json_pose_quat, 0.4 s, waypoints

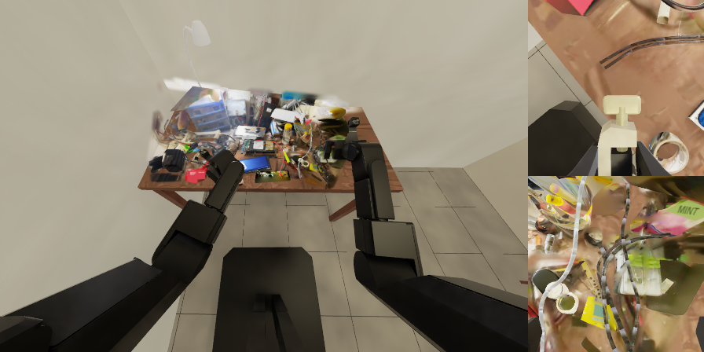R 611 -271 185, 71 0 -70, 0 -100 0, 99. L 531 205 93, 20 26 -95, 78 -63 -1, 23. Base. Camera 216 27 645, 50 0 -87, 0 -100 0
{"right": {"position": [0.611, -0.271, 0.185], "rotation": [0.000, -0.923, 0.000, -0.385], "gripper": 0.099}, "left": {"position": [0.531, 0.205, 0.093], "rotation": [0.075, -0.890, -0.426, -0.146], "gripper": 0.023}, "base": [0.000, 0.000, 0.000]}

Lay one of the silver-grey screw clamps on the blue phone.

{"right": {"rotation": [-0.001, -0.923, 0.000, -0.386]}, "left": {"position": [0.591, 0.128, 0.120], "rotation": [0.036, -0.946, -0.273, -0.169], "gripper": 0.000}, "base": [0.000, 0.000, 0.001]}
